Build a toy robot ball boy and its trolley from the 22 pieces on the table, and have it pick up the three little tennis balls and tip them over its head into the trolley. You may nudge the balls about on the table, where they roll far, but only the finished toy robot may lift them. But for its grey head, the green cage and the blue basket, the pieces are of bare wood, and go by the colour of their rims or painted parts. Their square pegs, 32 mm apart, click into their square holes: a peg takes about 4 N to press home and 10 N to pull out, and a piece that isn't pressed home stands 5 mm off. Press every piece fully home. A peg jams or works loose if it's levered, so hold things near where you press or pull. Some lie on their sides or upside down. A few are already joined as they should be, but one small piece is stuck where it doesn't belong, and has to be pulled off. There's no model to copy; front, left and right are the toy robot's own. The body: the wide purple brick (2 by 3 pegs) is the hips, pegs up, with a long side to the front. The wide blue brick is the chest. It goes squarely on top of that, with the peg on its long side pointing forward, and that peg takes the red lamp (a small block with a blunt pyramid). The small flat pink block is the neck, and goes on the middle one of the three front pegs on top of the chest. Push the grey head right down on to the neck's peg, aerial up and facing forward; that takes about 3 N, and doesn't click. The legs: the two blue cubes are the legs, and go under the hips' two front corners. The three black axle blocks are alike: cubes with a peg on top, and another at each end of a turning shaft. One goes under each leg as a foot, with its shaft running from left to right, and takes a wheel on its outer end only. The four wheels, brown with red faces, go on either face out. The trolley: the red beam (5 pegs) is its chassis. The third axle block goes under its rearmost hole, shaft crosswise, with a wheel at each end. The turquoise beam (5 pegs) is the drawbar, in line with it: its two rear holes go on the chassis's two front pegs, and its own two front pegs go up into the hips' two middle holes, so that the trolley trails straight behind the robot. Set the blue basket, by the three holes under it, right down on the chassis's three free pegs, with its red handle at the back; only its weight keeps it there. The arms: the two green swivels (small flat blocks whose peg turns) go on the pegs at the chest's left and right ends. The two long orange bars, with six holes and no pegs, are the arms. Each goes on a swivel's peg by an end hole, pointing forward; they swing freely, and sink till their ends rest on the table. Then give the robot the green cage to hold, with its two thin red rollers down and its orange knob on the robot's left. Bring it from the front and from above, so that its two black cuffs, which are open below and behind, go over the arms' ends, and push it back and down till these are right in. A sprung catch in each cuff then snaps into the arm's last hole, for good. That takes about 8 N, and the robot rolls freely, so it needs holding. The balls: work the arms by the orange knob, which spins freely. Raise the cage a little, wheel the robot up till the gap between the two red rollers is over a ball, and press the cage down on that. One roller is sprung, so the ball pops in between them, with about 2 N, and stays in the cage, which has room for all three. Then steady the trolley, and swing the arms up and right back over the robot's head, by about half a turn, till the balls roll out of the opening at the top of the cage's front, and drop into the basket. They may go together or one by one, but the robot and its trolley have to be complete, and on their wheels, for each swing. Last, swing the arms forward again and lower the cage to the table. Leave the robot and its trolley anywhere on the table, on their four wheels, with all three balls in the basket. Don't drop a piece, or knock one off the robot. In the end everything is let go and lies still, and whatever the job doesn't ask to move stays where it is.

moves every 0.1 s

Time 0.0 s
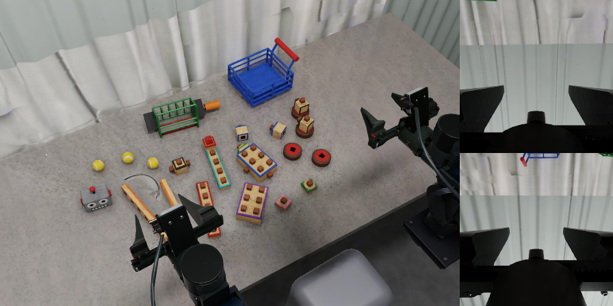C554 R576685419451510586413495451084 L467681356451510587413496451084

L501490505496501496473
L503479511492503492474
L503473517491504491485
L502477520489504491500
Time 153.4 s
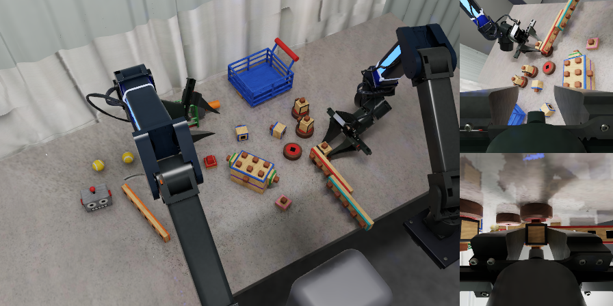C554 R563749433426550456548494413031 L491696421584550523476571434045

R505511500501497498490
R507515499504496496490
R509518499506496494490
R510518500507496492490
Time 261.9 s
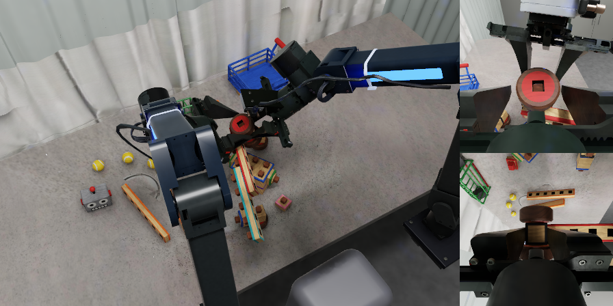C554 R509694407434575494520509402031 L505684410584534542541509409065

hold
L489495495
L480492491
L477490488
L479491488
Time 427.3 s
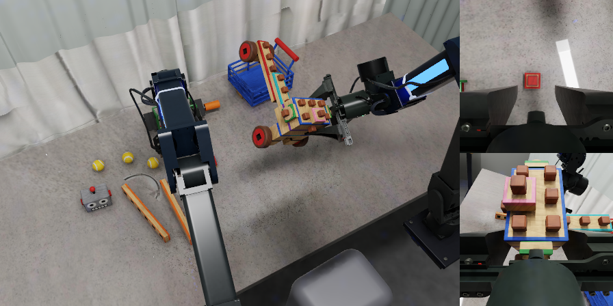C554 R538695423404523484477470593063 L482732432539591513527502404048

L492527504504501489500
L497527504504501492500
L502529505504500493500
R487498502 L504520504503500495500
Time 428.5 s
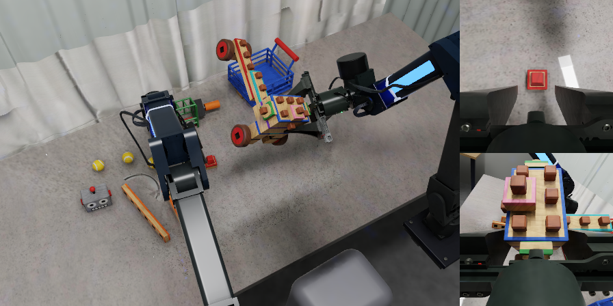C554 R525692421404521480474471592063 L480743433549585518527504404048

R492501508501504499490
R492501508501504499490
R491501508502505499490
R492501509502505499490
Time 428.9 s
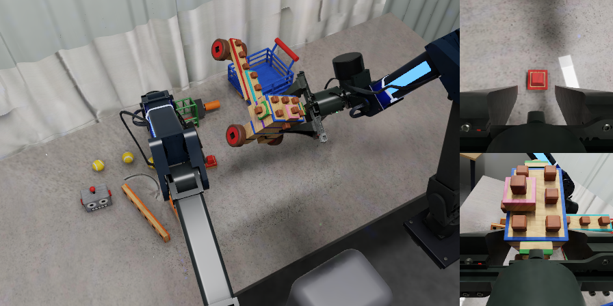C554 R522691421404521480474471592063 L480743433549585518527504404048

R495501509502505499490
R498502509501505499490
R499502509501504499490
R499503509502504498490
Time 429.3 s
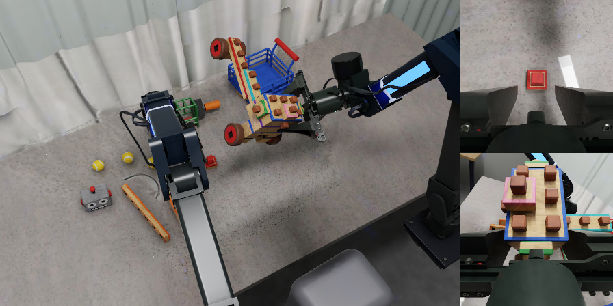C554 R521691422404521480474471592063 L480743433549585518527504404048

R499503508502504498490
R499503508502504499490
R500502506501503499490
R500501504
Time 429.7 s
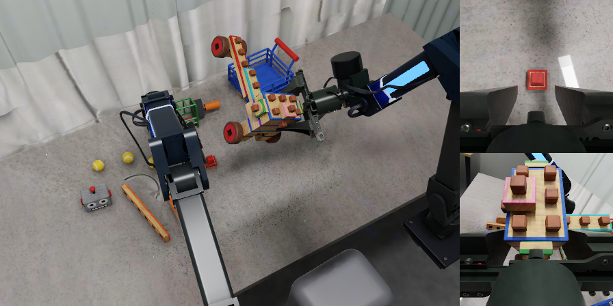C554 R521691423404522483476470592063 L480743433549585518527504404048

R500501502
hold
hold
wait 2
L504506501
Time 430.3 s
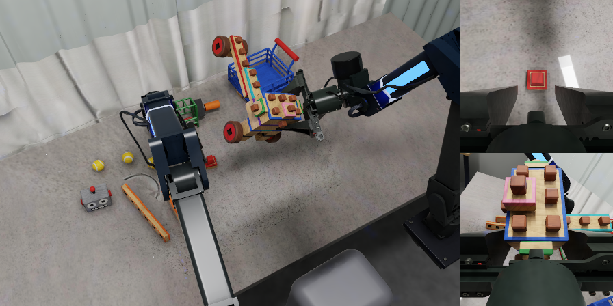C554 R521691423404522483477470593063 L480744433549585518527504404048

L507511502
L509514503
L508513502
L504509502
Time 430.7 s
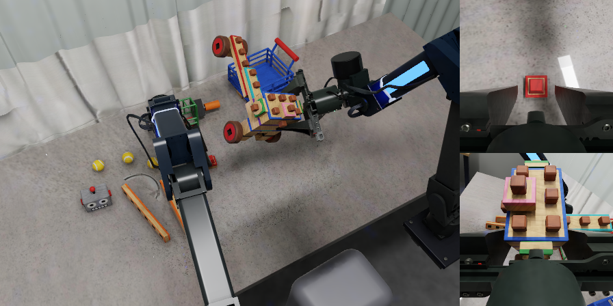C554 R521691423404522483477470593063 L484748434550585517526504404048

L502508502
L502507502
L504507503
L504506502
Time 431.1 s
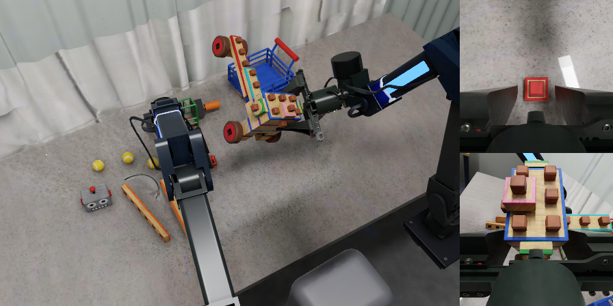C554 R521691423404522483477470593063 L485751434550585517526504404048

L503506502
L502507502
L502506501
L501503502
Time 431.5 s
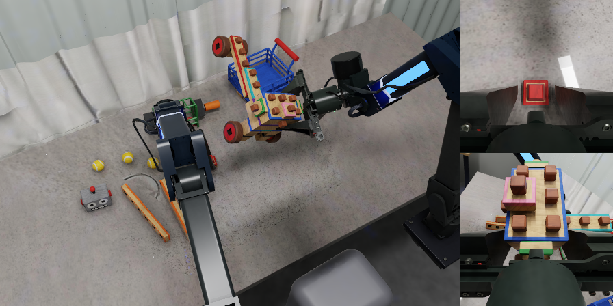C554 R521691423404522483477470593063 L486753434550585517526504404048

hold
L499501501499499500460
L499500501499499500460
L500500499499499500467
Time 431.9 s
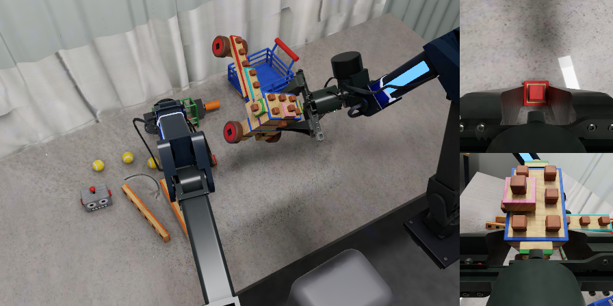C554 R521691423404522483477470593063 L486753435550585517526504404030

L500500499500499501470
L500500500500500501470
L499500500499500500470
hold
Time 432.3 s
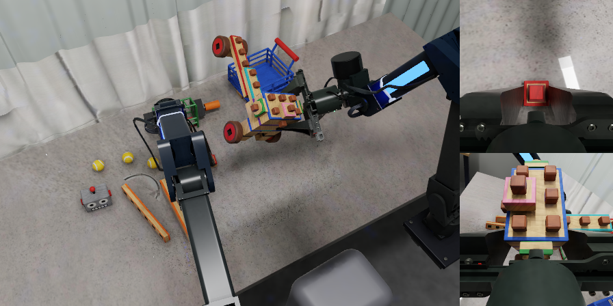C554 R521691423404522483477470593063 L486753435550585517527504404030

hold
hold
hold
R502502511 L498487500
R505504521501500499490 L497473500501500500490
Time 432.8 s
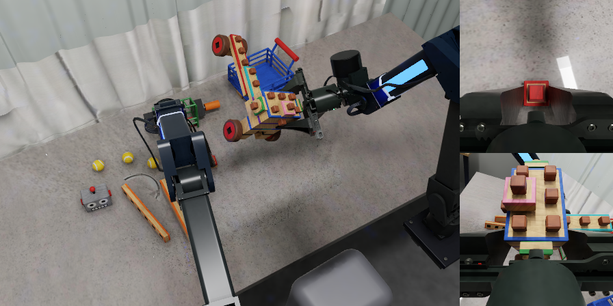C554 R521692426404523484478470593063 L486751434550585516527502404030

R507505524 L493462500503500500490
R507505518499499499490 L490458502505500500490
R505504509498497500490 L491468501504501500490
R504502507498497500490 L490470498504501499490
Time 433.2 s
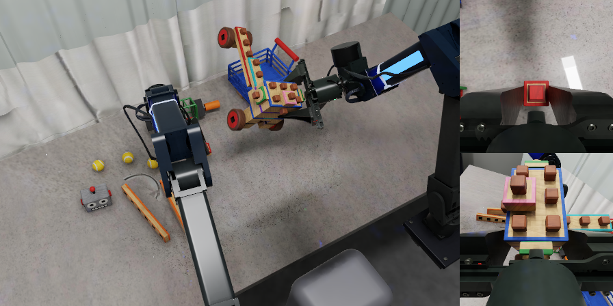C554 R523694435404525486479471593063 L482738434549585520527507404030

R504502507498497501490 L489467497505502499490
R504502508498497501490 L486463498507501499490
R502502506497498500490 L486462498508501499490
R500501503496498499490 L487463496508502500490
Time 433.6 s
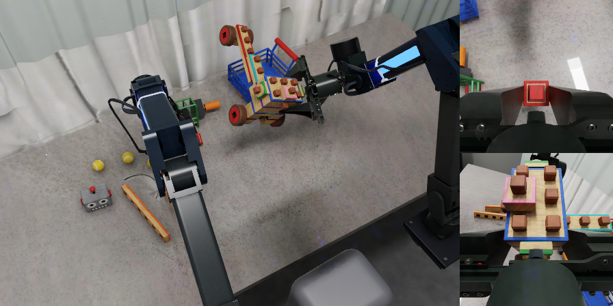C554 R524695439405526486479473594063 L477725433549583526527514405030

R500501501496498499490 L487465496508502500490
R497503499494498498490 L489463497510502500490
R495504498493499497490 L490462497512502500490
R495503497494499498490 L493471500510502501490
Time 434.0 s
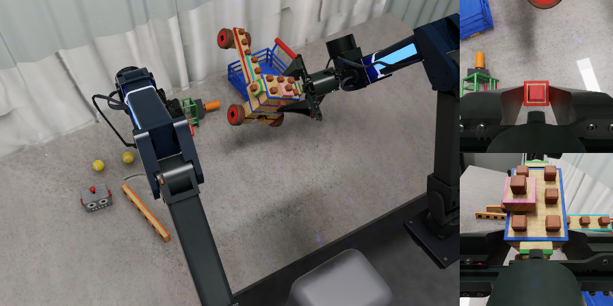C554 R522696441406529484478479595063 L473712430549581533526523406030

R493503495493500497490 L497473504514502501490
R490504493491500495490 L501473503517503501490
R487505491490500494490 L503468504522503502490
R487506489489501494490 L503467505524503503490
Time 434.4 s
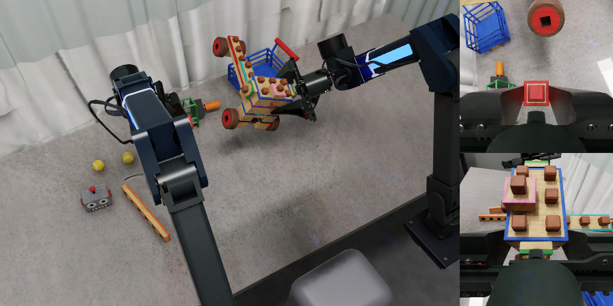C554 R518697439407534483478489597063 L474703429548574547523541412030

R487506489489501493490 L506469502524504503490
R487505490490502493490 L507469499524504504490
R487505489490502493490 L509469494524505504490
R488505488490502493490 L510468492525505504490
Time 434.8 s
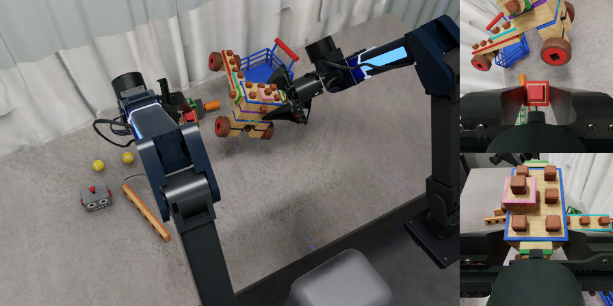C554 R513699436410540481480501598063 L478694424548562562518562424030

R488504488490502492490 L511470488525506505490
R488505488490502492490 L513470486524506506490
R489505487491502492490 L515473483524506506490
R489506487491502492490 L517477482523506506490
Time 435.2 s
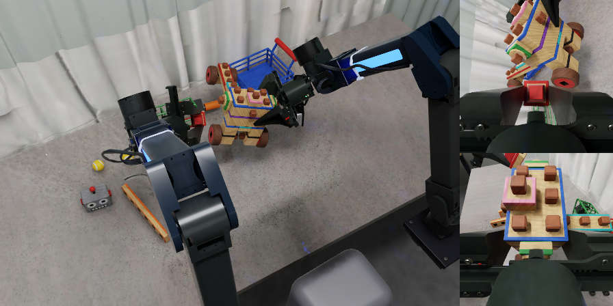C554 R508701432414547480484512598063 L484687416548548573511580441030

R489506487491503492490 L519486483521505505490
R489505487491503492490 L521492484519505505490
R490505486491503491490 L523497485517504505490
R491505486492503491490 L522497486516504505490
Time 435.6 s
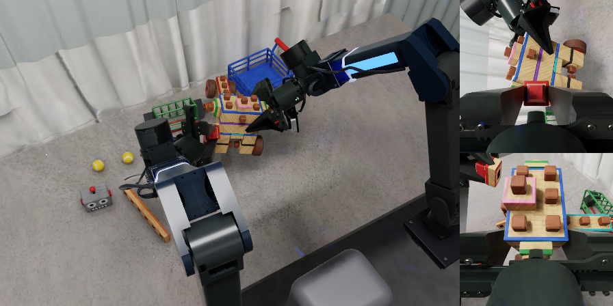C554 R504703428419554478489522597063 L492688407550537579504589456030

R495505490494503494490 L514494493512502504490
R496505491494503494490 L511493494510502503490
R496504492495503494490 L511495493510502503490
R495504490495502494490 L512497492509502503490
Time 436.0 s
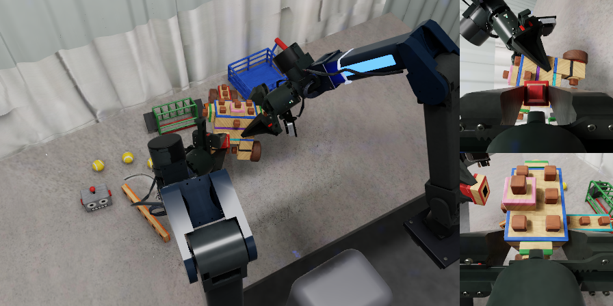C554 R502704425422559478494528596063 L497690402551531580501593463030

R495504489495502494490 L508495497509501503490
R495503489495503494490 L505494502508501502490
R496504491495503494490 L504495504507501502490
R498503494496502495490 L503495503506501502490
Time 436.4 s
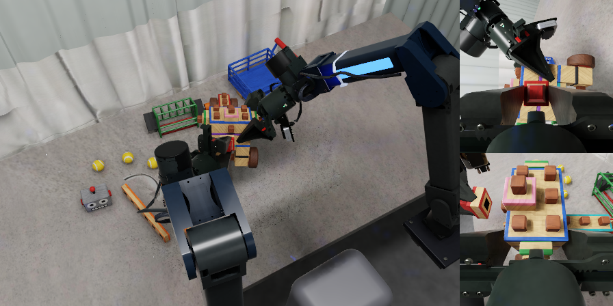C554 R499705421425563478498532595063 L499691402551528581500595468030

R498502495497502496490 L501494505505501502490
R498503494497502495490 L499494507504501501490
R498504492497502495490 L499495509504501501490
R498504491496502495490 L499494509504501501490
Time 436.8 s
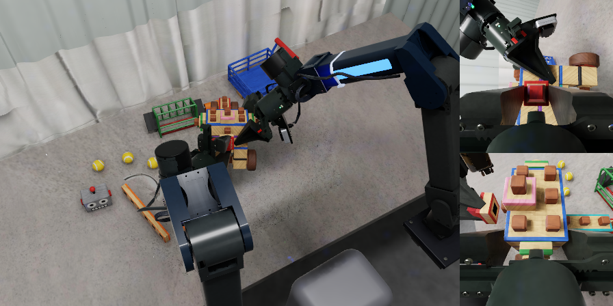C554 R498705420428565478501534594063 L499692404551528582500595468030

R500504494497502496490 L499493506504501502490
R501502497498501498490 L500492504504501502490
R501502499 L501493503504501501490
R501502499 L501493502504501501490
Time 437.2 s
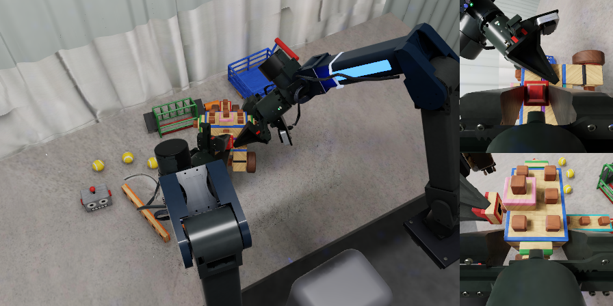C554 R498706419428566477503535594063 L498692404551527582500595468030

R501502499 L501492502504501502490
R501502499 L501492502504501502490
R501502499 L501494502503501501490
R501502499 L500496501
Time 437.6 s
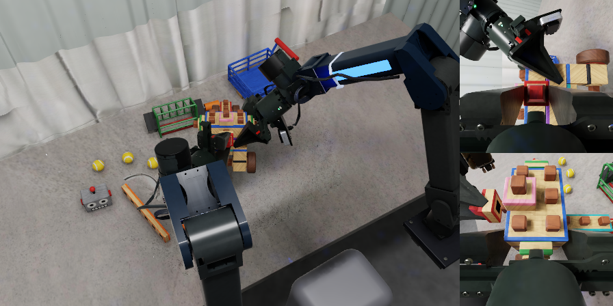C554 R498706419429566477503535594063 L499691405551526582499596471030

L500498501
L501499500
hold
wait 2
L500502500
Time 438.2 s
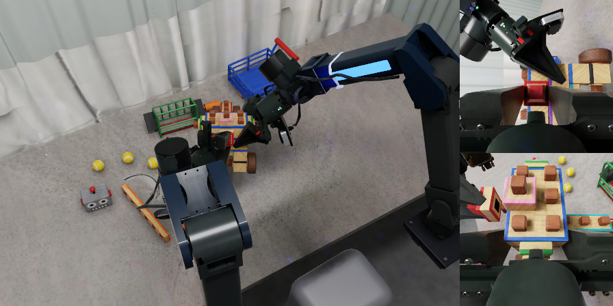C554 R498706418429566477503536593063 L499691405551525582499596471030

L499504500
L499504501
L499503502
L499502503
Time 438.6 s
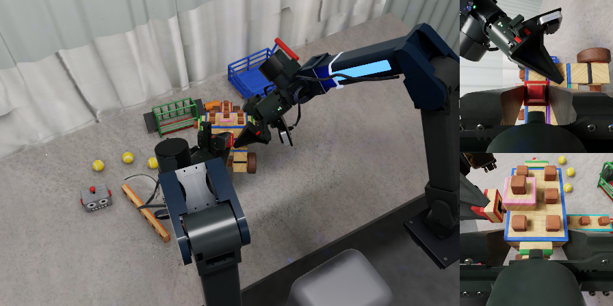C554 R498706418429566477503536593063 L499692405551525582499596471030

L499501503
L500501503
L500501503
L500501503
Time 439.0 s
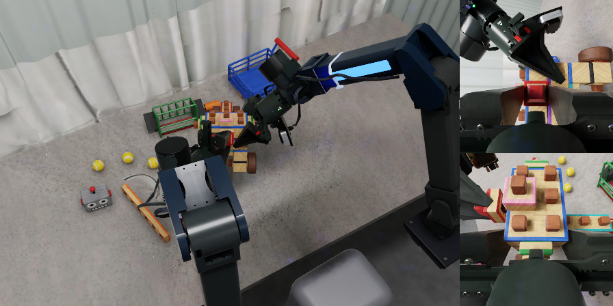C554 R498706418429567477503536593063 L499692406552525582498596472030

L499501503
L499502503
L499502502
L499501502
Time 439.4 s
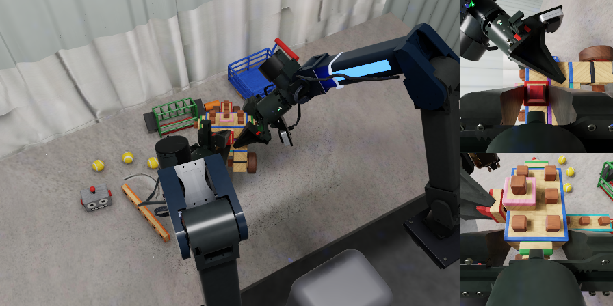C554 R498706418429567477503536593063 L499692407552525582498596472030

hold
hold
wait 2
R498497492499497501490 L497501503498498501490
R496494484497494503490 L495502505497497502490
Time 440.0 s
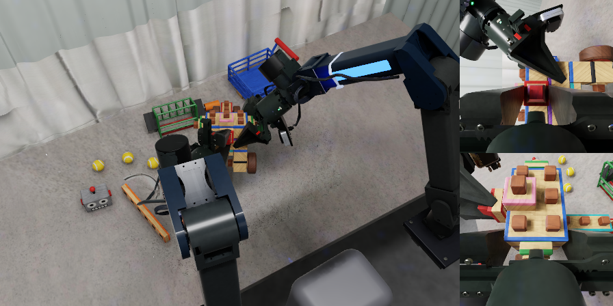C554 R498706419429567477503536593063 L499692407552526581498596471030

R496492479495492504490 L494502505499496502490
R496490476494490505490 L493502506501494503490
R495489472493489506490 L491501507502493503490
R495489472493489506490 L490501507502493503490
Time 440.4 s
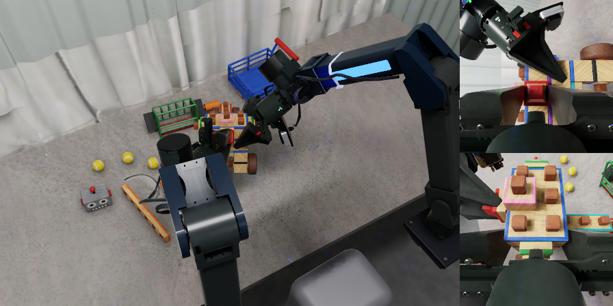C554 R498706418429566476502536593063 L499692408551526582498596471030

R495488471492489506490 L489501507502494503490
R495486468491488507490 L488501508502494503490
R494485465490487507490 L487501509503494503490
R494484461489486508490 L486501509503494503490
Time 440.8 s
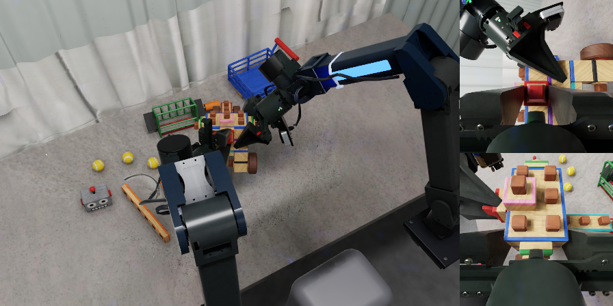C554 R498707418429567477503535594063 L499693408551525582499596472030

R494483460489485508490 L486500509502493504490
R493482458488484509490 L485500509500494504490
R493482457488484509490 L484501509499494504490
R493482457488484509490 L485500508500493504490
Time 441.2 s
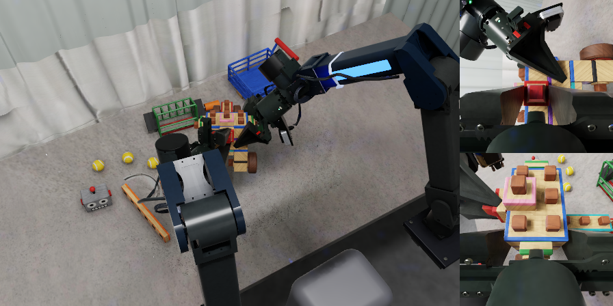C554 R498706419429567478504535594063 L499693409553525581499596472030

R494482456488484509490 L486500508500491504490
R494482456488483509490 L485500508500490504490
R494483457488483509490 L485501508501491504490
R494483457488484509490 L485501508501491504490
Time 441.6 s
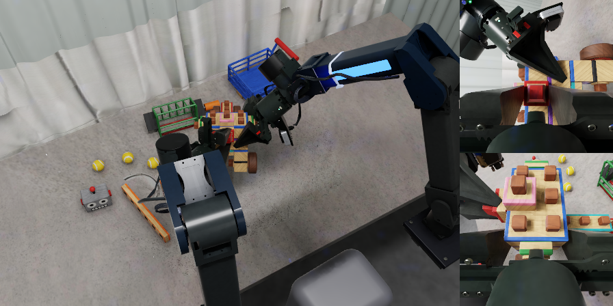C554 R498706419429567477503535593063 L499693409552525582499596471031

R493483457488484509490 L485501509501491504490
R493483457488484509490 L485501509501491504490
R494483457488484509490 L485501509501491504490
R493483457488484509490 L485500509501491504490
R493482457488484509490 L485501509501491504490
R494485463490486508490 L487500507501492504490
R495488469491488507490 L489500506501494503490
R496491475493490505490 L491500505500495503490
R497493481495492504490 L493500504500496502490
R498496486496495503490 L495501502500497501490
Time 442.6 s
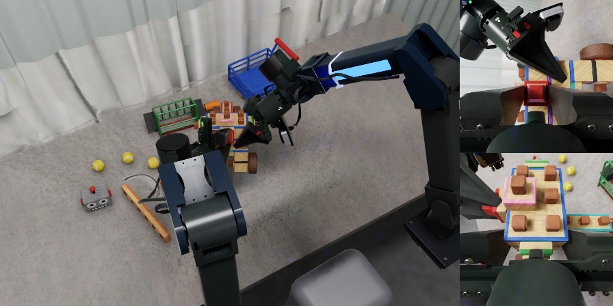C554 R498706418430567477503536593063 L499693408552525582499596471031

R499498492498497501490 L497500501500498501490
R500501498500499500490 L498500500500499500490
R501503503501501499490 L500500499500500500490
R501503503 L500500499500500500515
R501503503 L500500499500500500515
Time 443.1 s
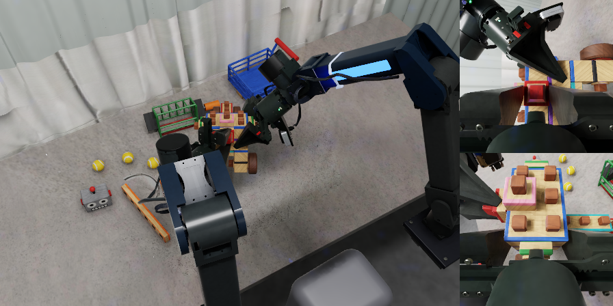C554 R498707418430567477503535593063 L499693409552526582499596471037

R500502502 L500500499500500500513
hold
hold
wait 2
L494495489
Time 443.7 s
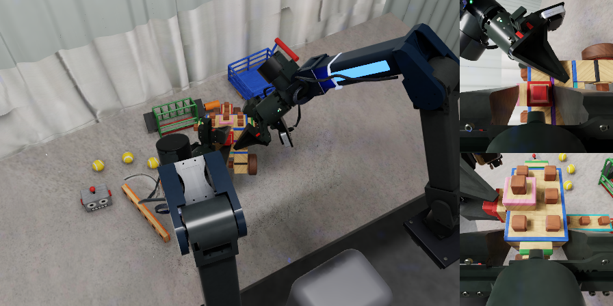C554 R498707418430568477503535594063 L498692408551526582499596471045

L488491478
L492485471
L500482468
L503487478
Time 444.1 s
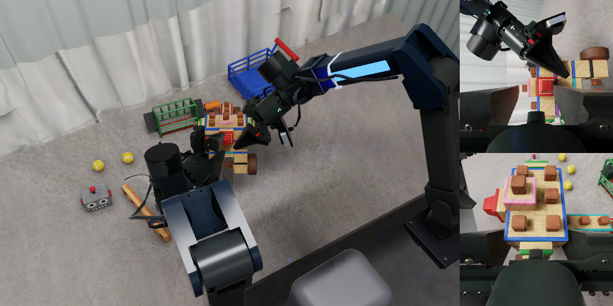C554 R498707418430568477503535594063 L496686398551525583498596472045

R500498501502499500490 L508488479
R500497501503498500490 L512486475
R500497501503498500490 L511485478
R499490502508494501490 L512489478
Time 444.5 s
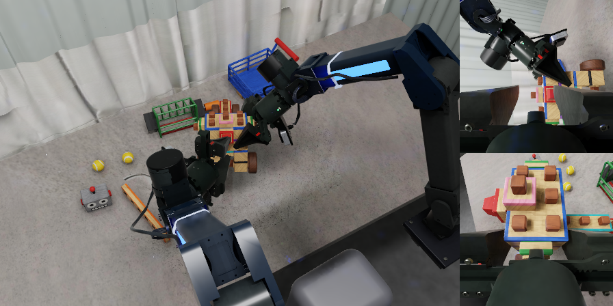C554 R498707419431569478501532595063 L499679390551524583498596473045

R499483504514490501490 L515490475
R499477505518488502490 L510494484
R500476505519487502490 L504500494
R501478504518487501490 L501503499
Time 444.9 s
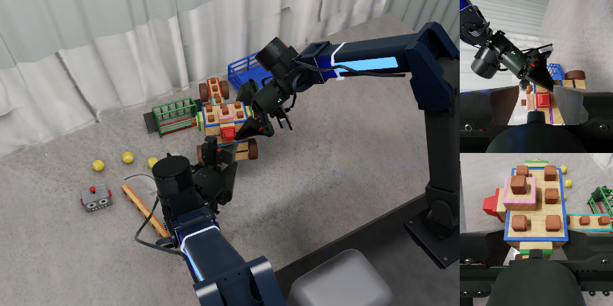C554 R497698420432571482486511598063 L502677385551525582498596472045

R503479504518487500490
R504478504518486500490
R503477504519486500490
R504478503519486500490
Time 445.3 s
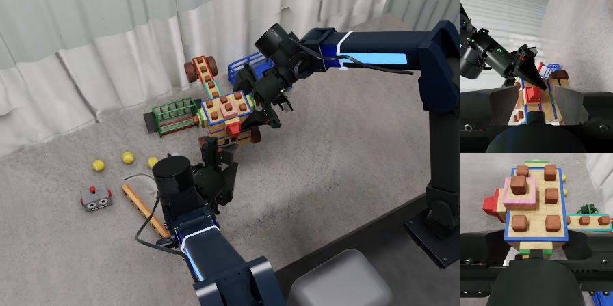C554 R498690420434574486469490595063 L502677385552525582498596471045

R505479503518486500490
R505483503518486499490
R504487504519486499490
R504493504519486499490
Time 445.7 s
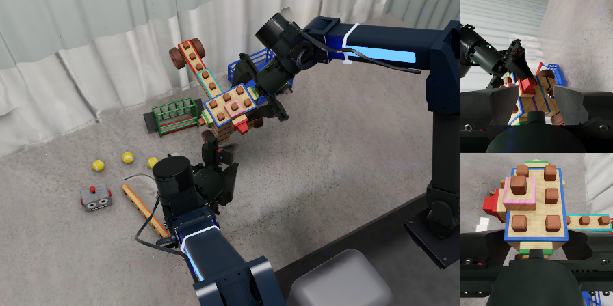C554 R499685420437577491453471583063 L503678385552525582499596471045

R503498505518486499490
R503501506518486499490
R503502507518486499490
R502502507519486498490
